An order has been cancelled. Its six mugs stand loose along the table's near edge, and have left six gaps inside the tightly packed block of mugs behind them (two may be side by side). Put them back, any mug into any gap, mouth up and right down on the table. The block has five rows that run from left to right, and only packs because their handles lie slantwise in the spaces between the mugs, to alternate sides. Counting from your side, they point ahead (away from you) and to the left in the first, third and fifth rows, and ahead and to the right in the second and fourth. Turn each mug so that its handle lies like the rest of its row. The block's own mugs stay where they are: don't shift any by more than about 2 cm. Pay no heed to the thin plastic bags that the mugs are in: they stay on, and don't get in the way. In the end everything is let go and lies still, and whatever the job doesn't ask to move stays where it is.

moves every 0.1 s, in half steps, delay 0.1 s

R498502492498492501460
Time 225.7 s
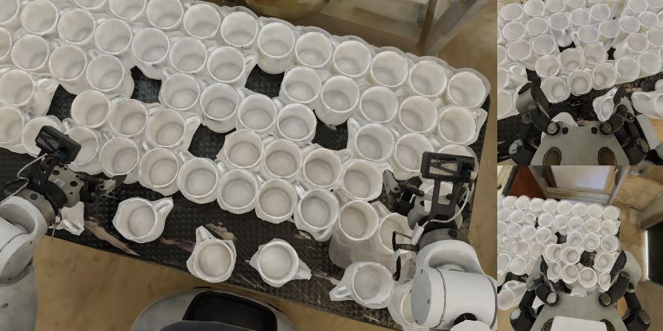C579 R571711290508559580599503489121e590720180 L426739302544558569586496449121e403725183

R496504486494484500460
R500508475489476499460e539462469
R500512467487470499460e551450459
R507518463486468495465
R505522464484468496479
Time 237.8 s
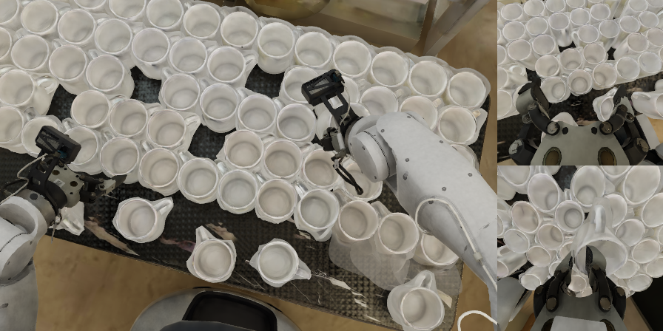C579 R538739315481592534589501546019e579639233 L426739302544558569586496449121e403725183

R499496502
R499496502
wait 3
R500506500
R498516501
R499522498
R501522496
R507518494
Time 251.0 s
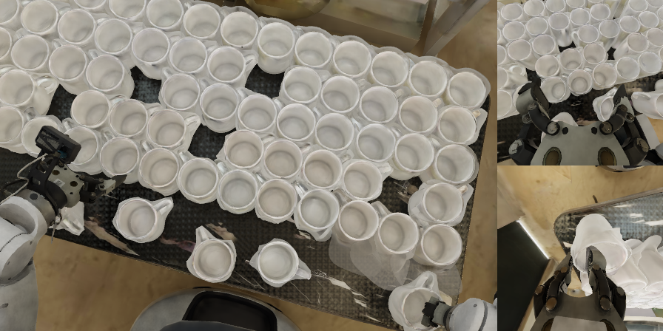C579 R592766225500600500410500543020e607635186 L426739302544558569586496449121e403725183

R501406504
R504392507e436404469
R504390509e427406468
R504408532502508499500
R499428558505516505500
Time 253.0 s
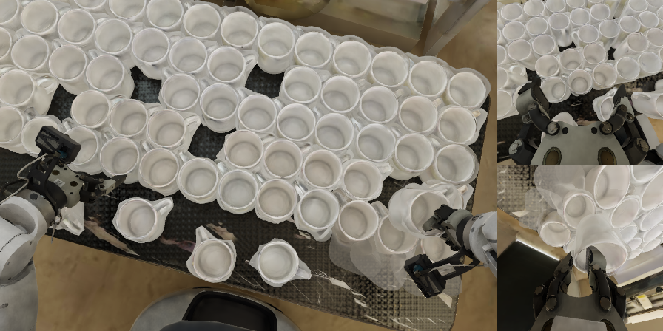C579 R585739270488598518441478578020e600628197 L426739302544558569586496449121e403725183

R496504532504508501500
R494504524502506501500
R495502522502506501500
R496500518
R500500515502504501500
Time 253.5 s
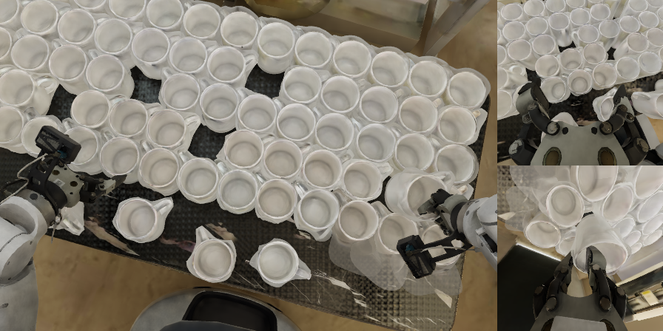C579 R584740276487597521447476581020e600630201 L426739302544558569586496449121e403725183

R500502515
R498504515502504501500
R496504516
R497500511
R500498506
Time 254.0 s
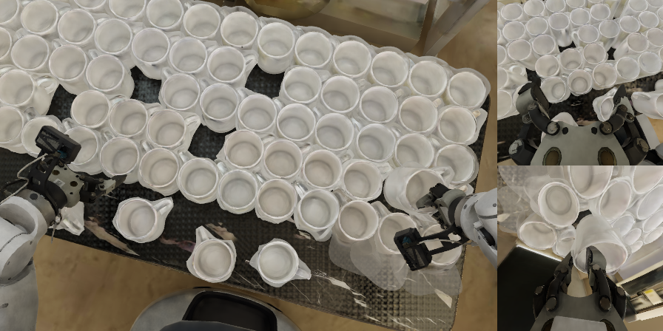C579 R583742279487597522449475582020e600631203 L426739302544558569586496449121e403725183

R499496504
R499496504
R499496504
R499496504
R499496504
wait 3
R499508498
R501518496
R502524493
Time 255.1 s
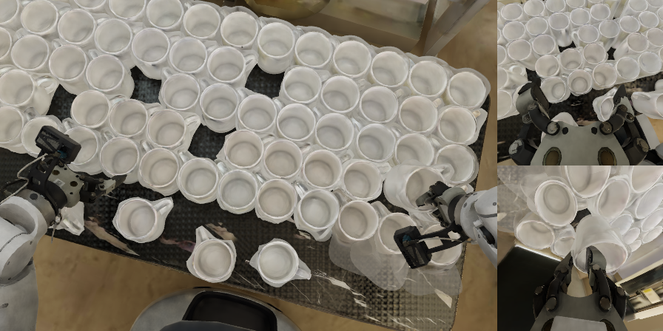C579 R583742280487596523449474582020e600632204 L426739302544558569586496449121e403725183

R502524493
R506520490
R509518487
R508518483
R507518481
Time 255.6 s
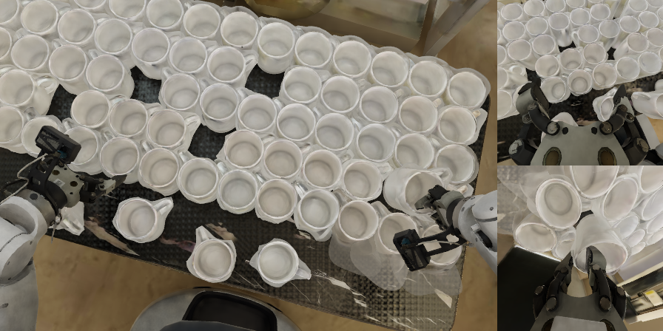C579 R584746279487596523449474582020e601633205 L426739302544558569586496449121e403725183

R502520491495502497500
R498522501490502494500
R489526513479500489500
R487530520471498485500
R485544523473498484500
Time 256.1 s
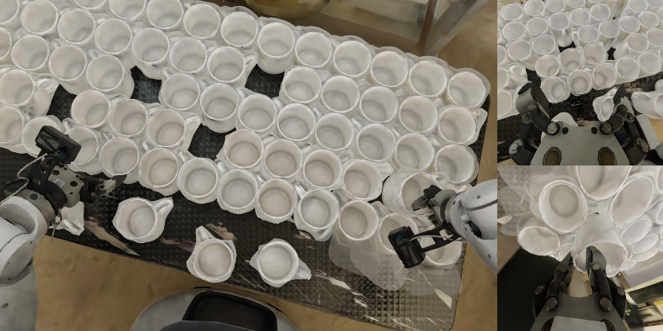C579 R584751279492599513449484585020e598635212 L426739302544558569586496449121e403725183

R490554515477498485500
R495542503485498491500
R498536499493498496500
R501534498
R501534496
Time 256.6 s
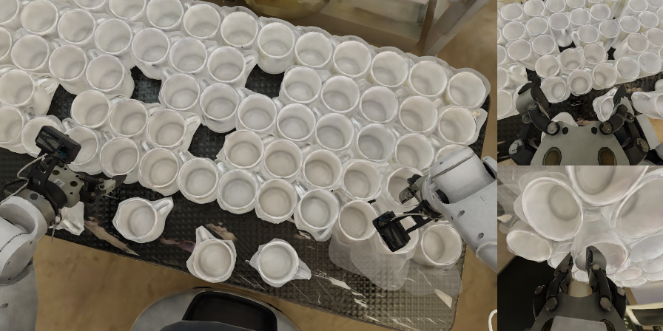C579 R582760282500600501447499585020e589640226 L426739302544558569586496449121e403725183

R499528496e488508516
R499522496e487504514
R505516495
R505516495
R503516497
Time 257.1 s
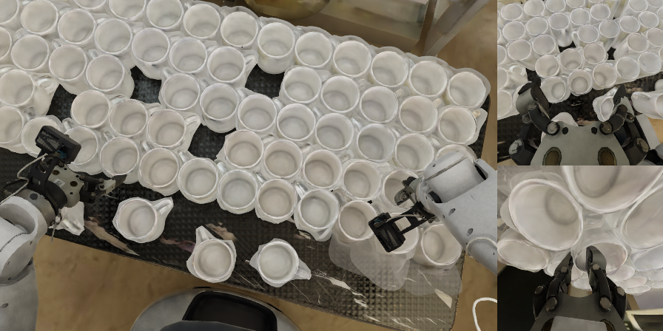C579 R582765282500600501447499585020e587643229 L426739302544558569586496449121e403725183

R503516495
R503516495
R501512496
R501508498
hold
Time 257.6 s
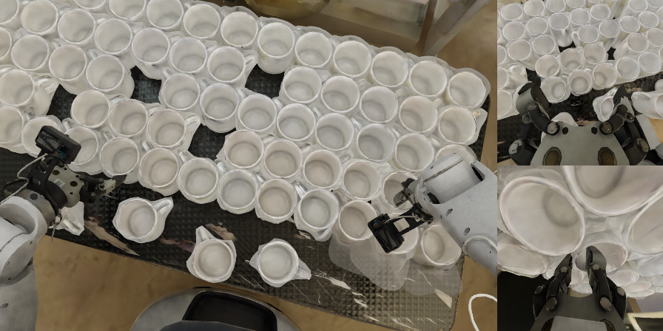C579 R582768282500600500447500585020e587645230 L426739302544558569586496449121e403725183

hold
R501502496
R501502496
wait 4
R501502498500500500514
R501504498500500500511
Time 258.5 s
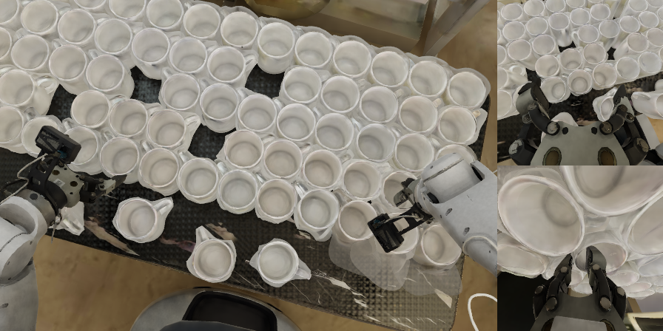C579 R582768282500600501447500585021e587645230 L426739302544558569586496449121e403725183

R501504498500502500508
hold
hold
hold
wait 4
R500486500 L516502490498508501460
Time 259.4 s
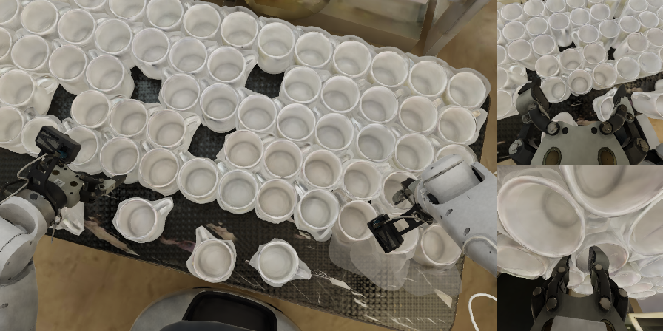C579 R582768282500600501448500585030e588645230 L426739302544558569586496449121e402725183

R500470500 L530502480497514503460
R501446502 L548504469493522506460
R501430502 L560506459491528506460
R501440502 L550504468495524505466
R497444488 L546506469495522505480
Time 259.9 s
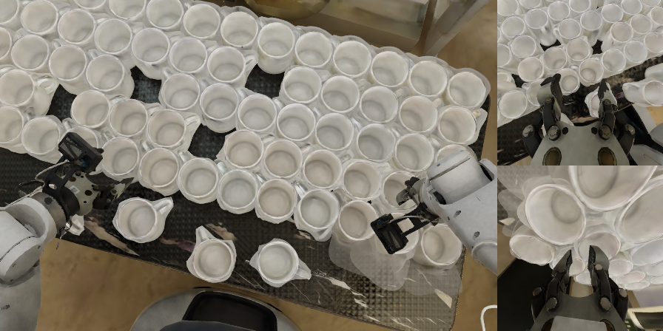C579 R582759281500600500448500586030e588638226 L436740296552563558577496436058e399723183

R492442469 L551508466493524506493
R489440468e493442465 L551508466495524505500
R489442466e486440462 L551508466496524507500
R489442459 L554510463496526507500e462488520
R488448464 L551506468497524505500e457486524
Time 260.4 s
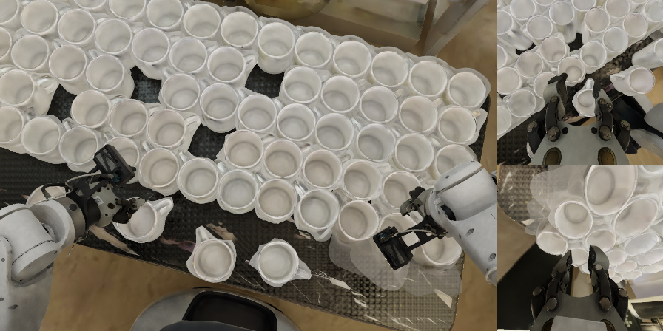C579 R579746273500600500448500586030e587627218 L448742287559568544563496422045e395722186

R494458477 L552512463496526507500
R499464488e478464481 L560514459494528510500
R500472494e473468493 L550508468496524507500
R502484499 L550508470498524507500e466490542
R502494501 L557512464498528509500e462486553
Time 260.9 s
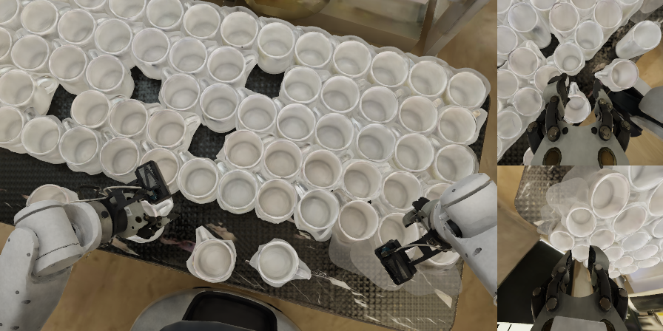C579 R577738268500600500448500586030e584619212 L461745279562573528545496411045e388721193

L547514467498524509500
R501498504e481490507 L545514467498524509500
R501496504e477488508 L552516463498526509500e487496559
R505496503 L548512469498524507500e481490561
R503496503 L546514469500524508500
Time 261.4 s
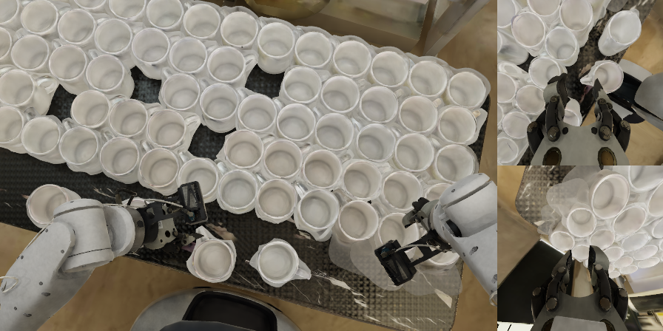C579 R577738268500600500448500585030e582617213 L474748270561578513525497403045e384720206

R501496504 L553516465501526510500
R501496504 L550512468500524506500e506498562
R501496504 L551510468500524506500e507494573
R501498504e485492504 L551516466501528512500
Re485492506 L548512469500524508500
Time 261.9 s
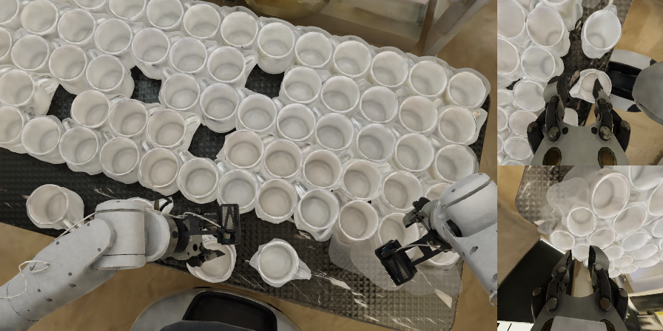C579 R577737268500600500448500585030e581617213 L486752261556583500504497400045e385720220

R504498501 L552508470502524506500e530502560
L555512465503526510500e537498571
L546510471502524508500
L548508469502524508500
L548508469502524508500e548496556
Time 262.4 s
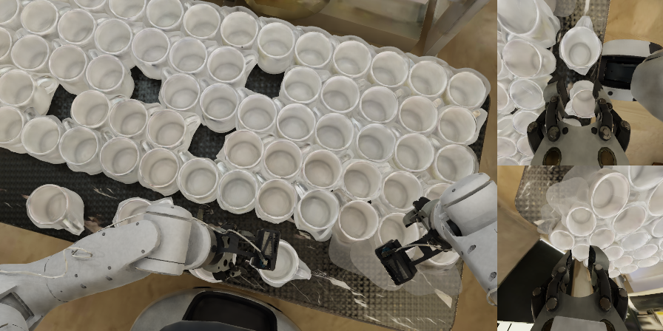C579 R578737268500600500448500585030e580616214 L498755253549587490483498401045e395721234

L550506468503522505500e543488561
L526504487503512505500
L522502488503510503500
L523504486501512504500e521484540
L525504483501512504500e521476548
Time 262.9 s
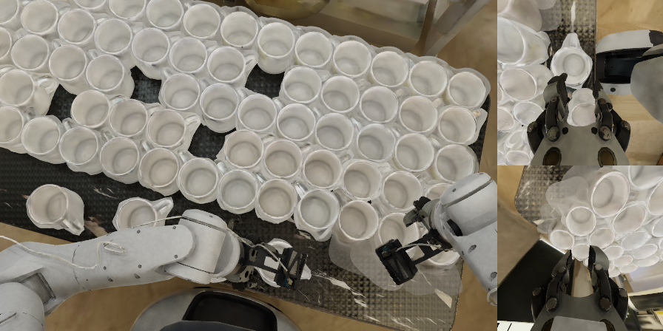C579 R578737268500600500448500585030e579616214 L506756247544589485470498405045e404720243

L518502491503510503500
L514502492502508501500
Re491496504 L513502493501506502500e511478534
Re491496504 L511504493501506504500e509470541
L506502500503506503500
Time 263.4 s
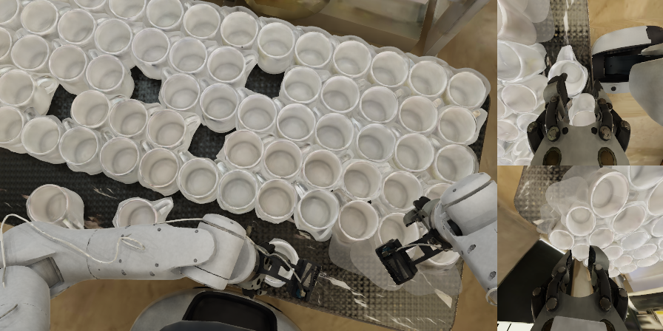C579 R578737268500600501448500585030e579616214 L511757244541590482463498407045e408716251

L507502496
L511502493500504500500e510476528
L507504496e505468536
L500504506
L497502505
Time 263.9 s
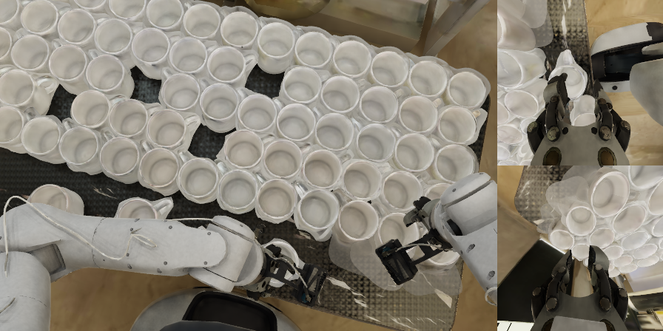C579 R578737268500600501448500585030e578615214 L513757243539590482460499409045e410711258

hold
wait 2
L498512499501502502500
L495524497
L498534499
L498534499e496488509
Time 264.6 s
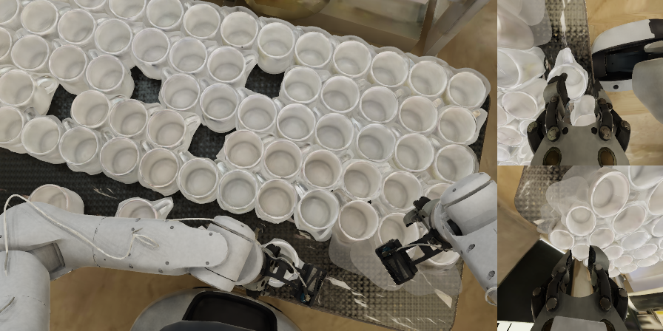C579 R578737268500600501448500585030e578615214 L512760243539590482459499409045e409711258

L498530499e497484513
L497522503
L499518502
L498514501
L499514498
